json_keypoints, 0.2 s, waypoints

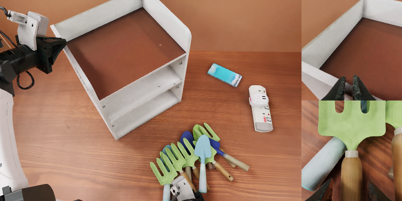R 98 -57 22, 50 34 -79, 56 -83 1, 36. L 421 284 414, 80 -46 -39, -50 -86 -1, 7. Camera 4 7 861, 48 5 -87, 4 -100 -3
{"right": {"points": [37.6, -98.1, 117.4, 82.3, -34.3, 22.0, 113.9, -80.5, 22.4]}, "left": {"points": [325.0, 339.2, 460.3, 413.8, 271.9, 413.8, 427.5, 295.3, 413.9]}}

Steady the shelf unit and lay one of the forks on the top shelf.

{"right": {"points": [37.5, -98.3, 114.3, 82.3, -36.1, 17.9, 113.5, -82.0, 18.7]}, "left": {"points": [327.2, 340.4, 455.9, 415.3, 273.2, 407.9, 428.4, 295.7, 407.7]}}
